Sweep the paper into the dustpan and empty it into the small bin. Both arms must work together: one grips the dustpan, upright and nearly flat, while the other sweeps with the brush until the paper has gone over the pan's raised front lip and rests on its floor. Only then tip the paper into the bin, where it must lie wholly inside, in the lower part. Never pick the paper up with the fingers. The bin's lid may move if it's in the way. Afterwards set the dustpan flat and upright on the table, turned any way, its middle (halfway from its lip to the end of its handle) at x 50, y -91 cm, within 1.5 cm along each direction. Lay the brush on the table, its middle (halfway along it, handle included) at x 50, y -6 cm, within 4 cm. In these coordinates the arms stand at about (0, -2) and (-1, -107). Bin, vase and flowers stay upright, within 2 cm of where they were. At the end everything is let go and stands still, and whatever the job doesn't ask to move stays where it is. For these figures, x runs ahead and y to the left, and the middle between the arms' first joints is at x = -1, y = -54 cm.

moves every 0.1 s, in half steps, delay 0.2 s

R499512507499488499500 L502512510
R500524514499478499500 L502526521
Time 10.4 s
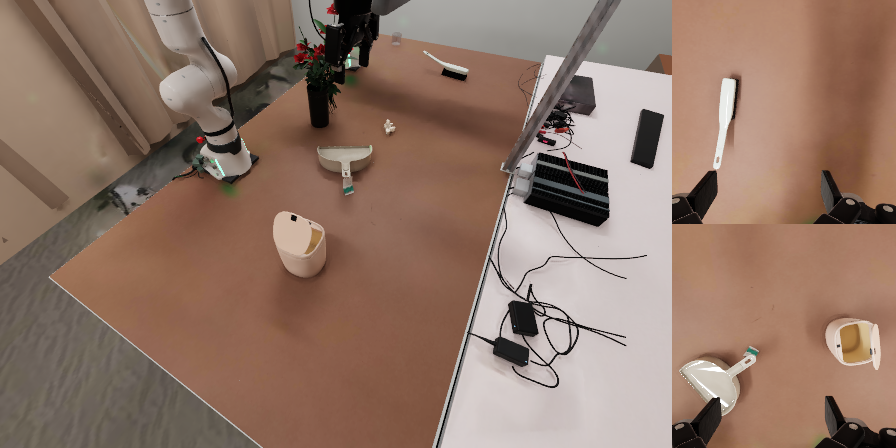C553 R505571406497600501442499419090e409525466 L638580623497600501452499413089e545527691

R499540524498462496500 L504546537500504500500
R497550535497454494500 L504560551
R490554543497448494500 L501568562499506499500
R483554550496446493500 L496568571498506496500
R480552550497444492500 L490568574498508496500
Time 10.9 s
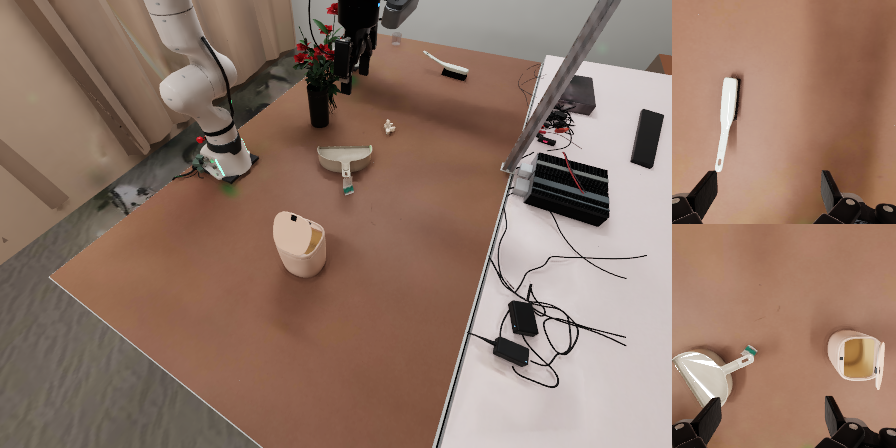C553 R507577407498600500457499410090e408525467 L640587626496600502451499413089e544526692

R479552551497444492500 L486566575497508497500
R480552550498444490500 L485566574497508497500
R481552551500446492500 L486568572497508497500
R484552551501446490500 L489568570497508497500
R486552553503446489500 L489568570496506496500
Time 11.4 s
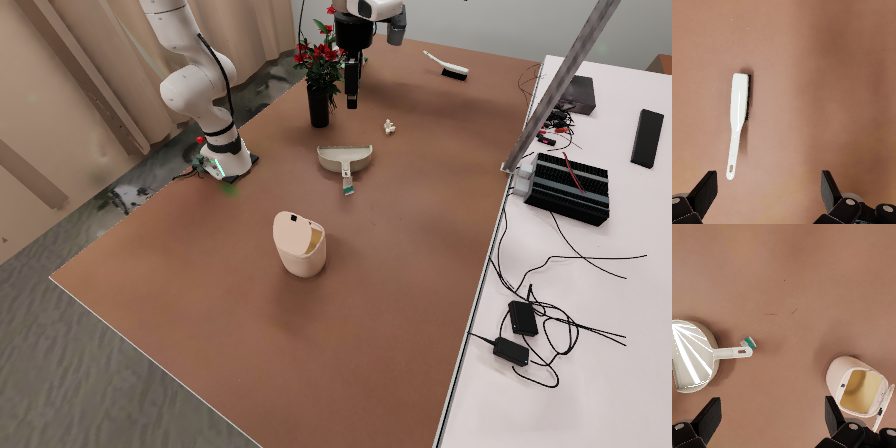C553 R506588413501600499488499401090e402523472 L642599636496600502448500414089e541525695

R487552551504444490500 L490568568496506496500
R486550553504444490500 L490566568496506496500
R487548551504446490500 L489564567497508497500
R487548551504446490500 L489564567497508497500
R488548550505446489500 L490564565498508496500
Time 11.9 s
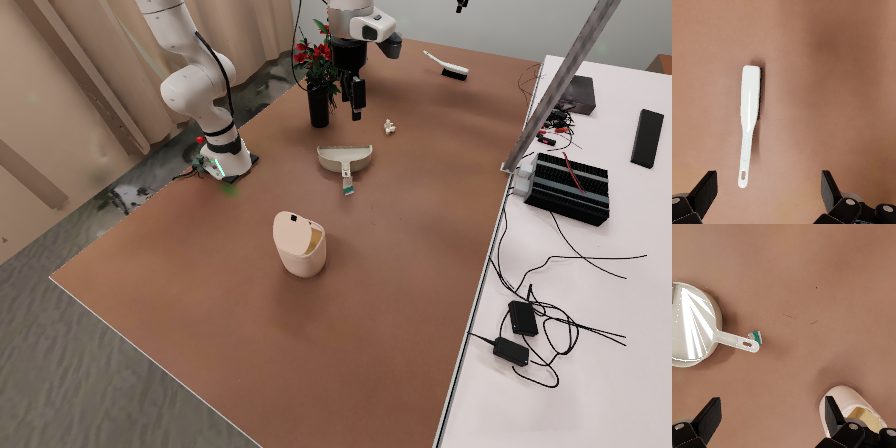C553 R505600421504600501527499404090e397522475 L643615649497600502445500416089e538524698

R488548550507446490500 L492564567498508496500
R487548548507446490500 L492564567498508496500
R487546548507446490500 L492564567498508496500
R490546548507446490500 L493568562498506496500
R490546548507446490500 L494572555498506496500
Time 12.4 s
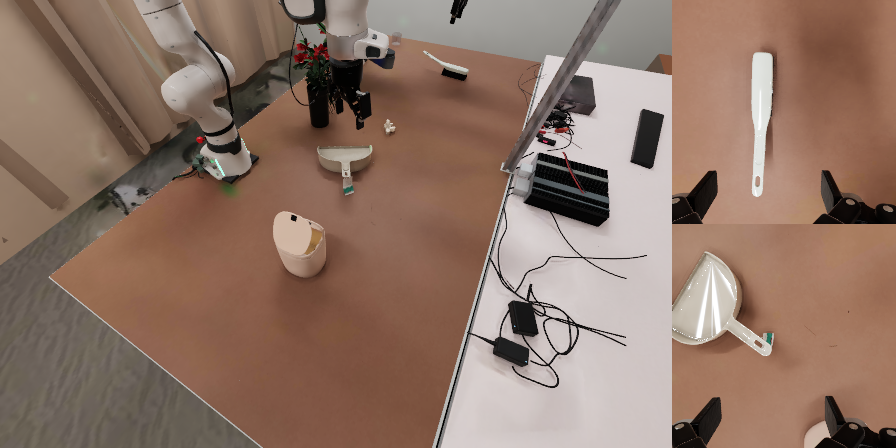C553 R505612427506600505559500419090e396522476 L643629660497600501442499418089e538524700

R490546548507446490500 L495580545498506496500
R490546548508446491500 L497586535500506497500
R491548547508446491500 L499590527
R495548545510446493500 L502590521
R498556545508446494500 L503584517
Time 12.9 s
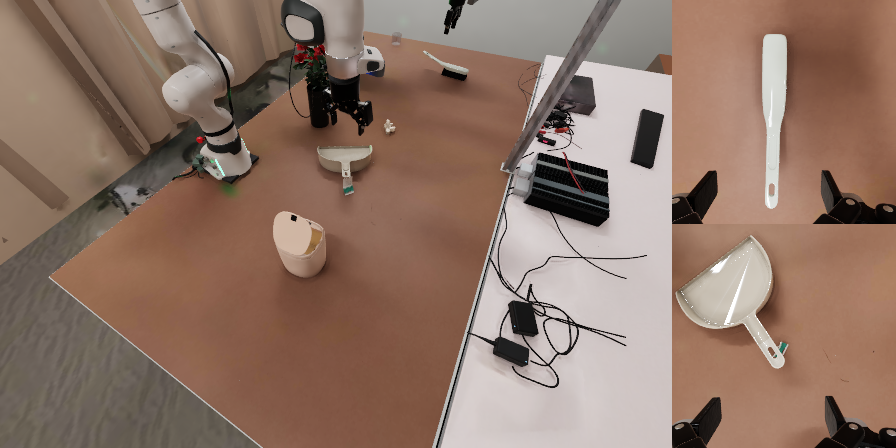C553 R504623434506599511584501445090e396522476 L643644669499600500441499420089e540525700

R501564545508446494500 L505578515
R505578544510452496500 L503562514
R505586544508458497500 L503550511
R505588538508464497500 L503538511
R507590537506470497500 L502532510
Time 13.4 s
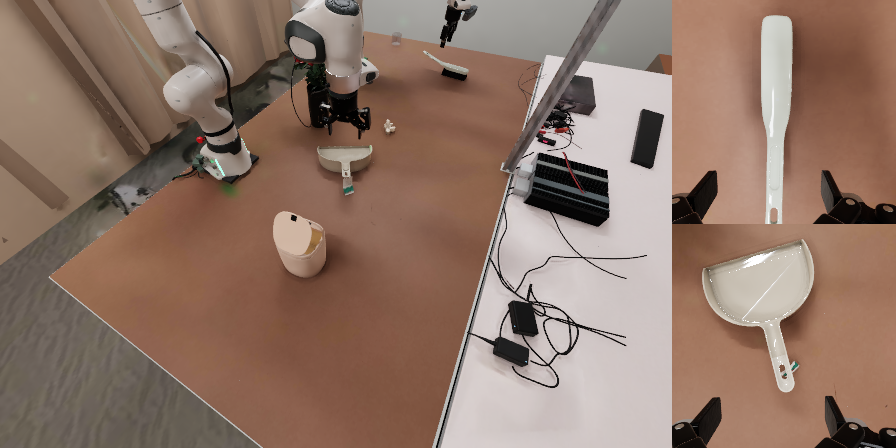C553 R502634442503599516597501476090e398523475 L643659670498600500440499420089e548527698

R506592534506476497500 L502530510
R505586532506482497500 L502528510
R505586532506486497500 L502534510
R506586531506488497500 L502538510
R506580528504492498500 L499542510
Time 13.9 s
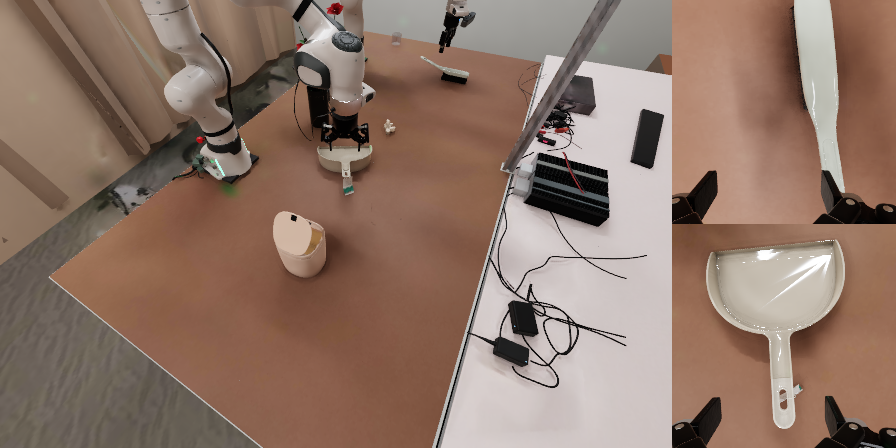C553 R502652447500598519600501494090e407524472 L643665671498600501440499420089e552528697

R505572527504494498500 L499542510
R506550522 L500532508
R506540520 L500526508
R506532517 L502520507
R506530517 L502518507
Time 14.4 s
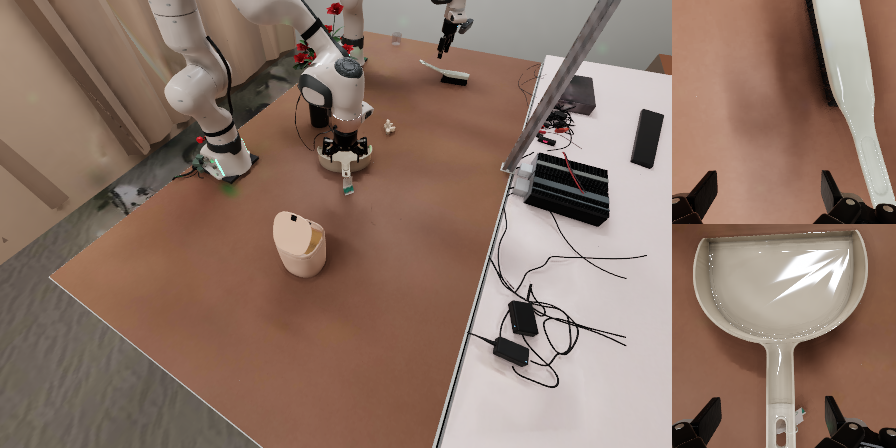C553 R502666451499598520600502498090e415526470 L643672671498600501440500420089e556530696

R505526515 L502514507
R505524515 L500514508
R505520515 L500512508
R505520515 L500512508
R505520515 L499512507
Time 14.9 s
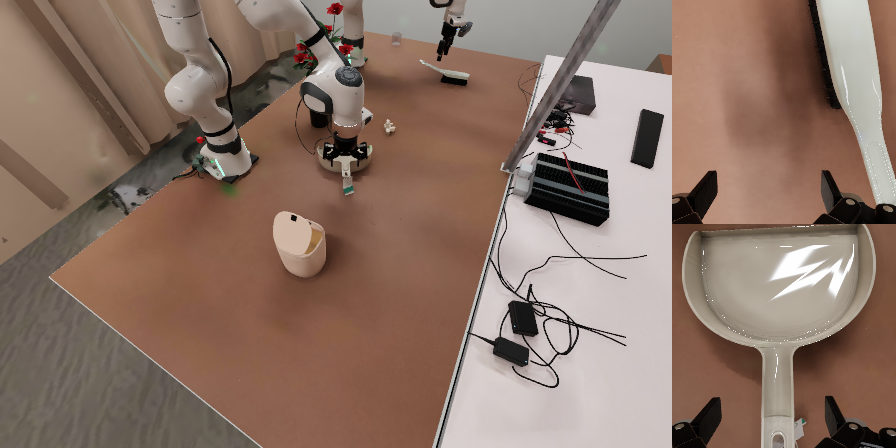C553 R502671452499598520600501498090e419528469 L643675671498600501440500420089e558531695

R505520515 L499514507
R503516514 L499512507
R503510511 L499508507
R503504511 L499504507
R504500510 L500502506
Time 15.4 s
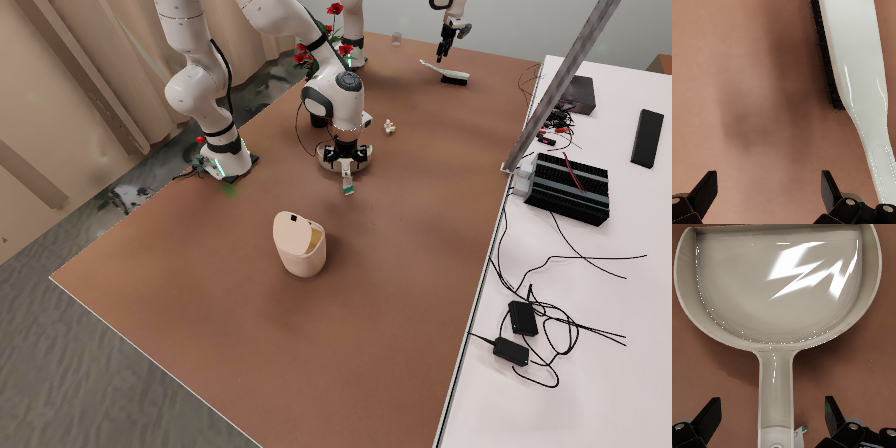C553 R503674452499598520600501499090e421529468 L643677671498600501440500420089e559532695

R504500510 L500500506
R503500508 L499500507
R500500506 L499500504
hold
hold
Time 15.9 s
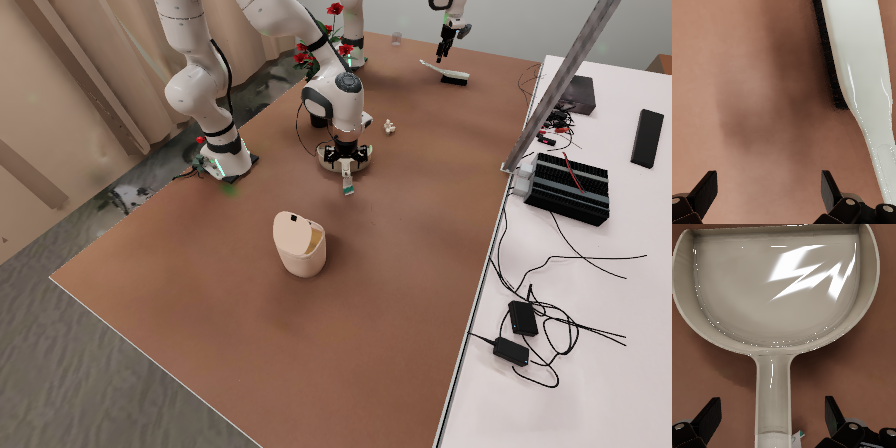C553 R503675453500598521600500499090e422529468 L643677672499600501439500421089e560532695

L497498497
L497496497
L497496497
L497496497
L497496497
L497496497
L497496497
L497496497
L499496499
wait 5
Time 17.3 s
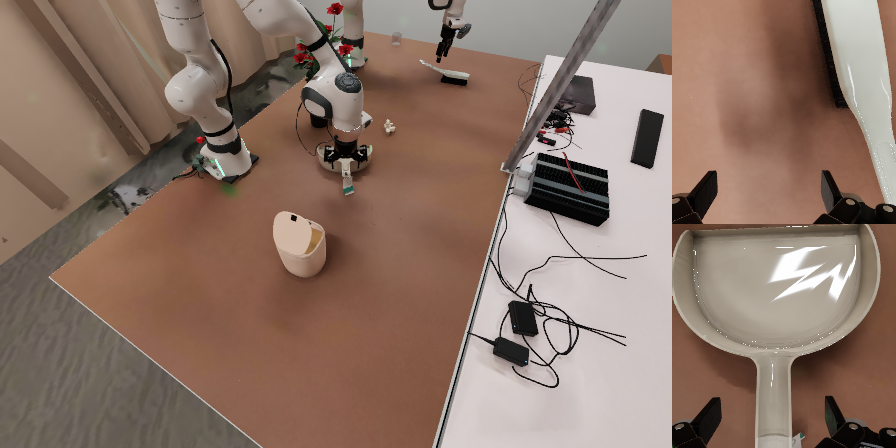C553 R503675454500598521600500499090e422529469 L643677672499600500439500421089e559532695

hold
R500504508 L499476499
R499510518 L498450496
R499514521 L488432478500494500500
R499516524 L479420458500488500500
R499514518 L478432454500486500500
R502512513 L469458437501480501500
R503510506 L462482427501474501500
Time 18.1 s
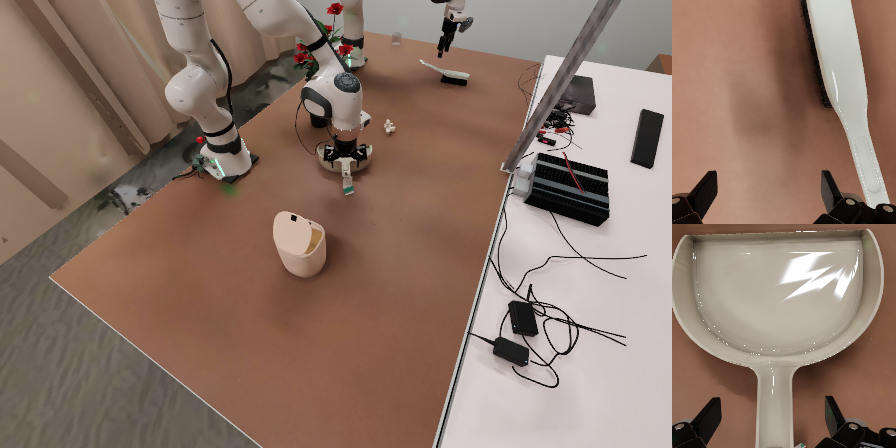C553 R503676456500598521600500499090e422529469 L642668669500600500440500420089e554529696

R503508503 L462500427501472501500
R503508503 L461514425501472501500
R503508503 L464522424501472501500
R503508503 L477542443503476500500
R503508503 L489560459501482499500
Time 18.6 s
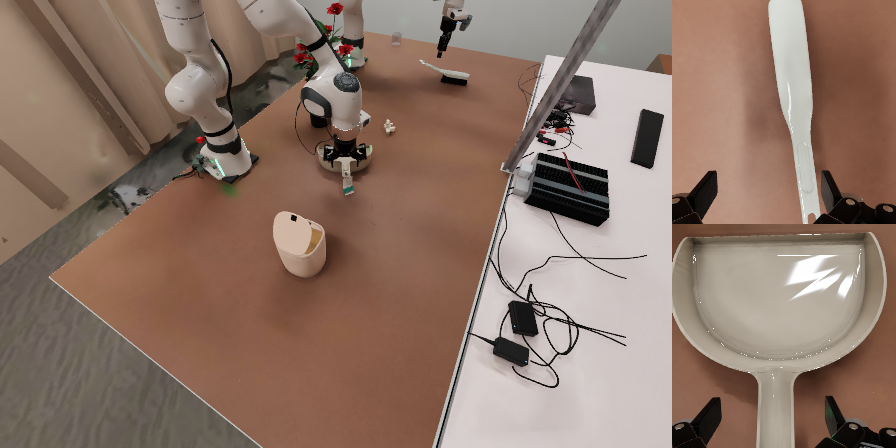C553 R503676457500598521600500500090e422529469 L635665656499600499451499413089e549527695

R503506503 L501576479501488499500
R503504500 L508586491503492500500
R503502500 L513578495503494500500
R504500498 L514568494503494500500
R504498498 L515548495
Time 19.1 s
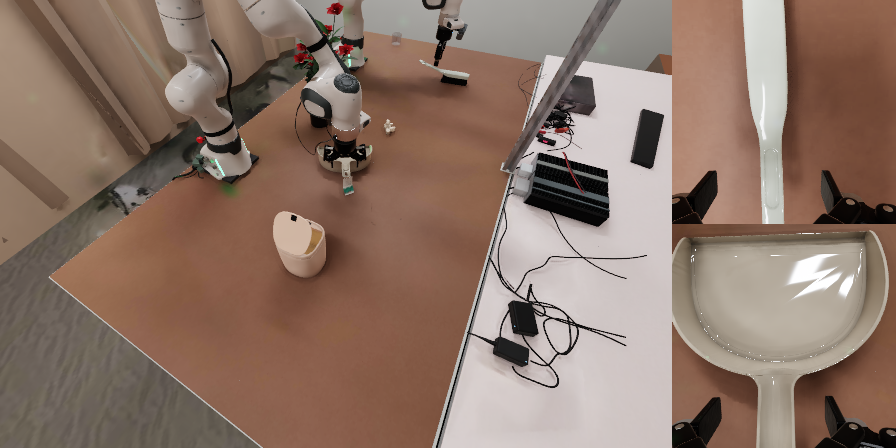C553 R503677458500598521600500499090e423529469 L631673650499600499458499409089e552529691

R504498498 L515530495
R504498498500498500460 L518518495504496498460
R501500499500498500460 L518510495503496497460
R501500499500498500460 L518510495503496497460
R500500500500498500460 L518510495503496497460
